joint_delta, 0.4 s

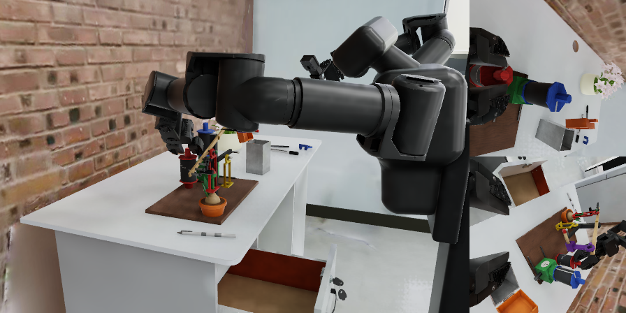R joints 131 -49 -127 -137 -83 6 44, 320 -279 192, 39 68 -62, 87 -50 0, 60. L joints 76 150 78 -78 80 28 -33, 585 -48 129, 19 -77 -61, -97 -25 1, 28. Camera 55 958 423, 34 -90 -27, -94 -35 0

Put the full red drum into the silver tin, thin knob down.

R500500500500500500500501 L503499500500498496502472
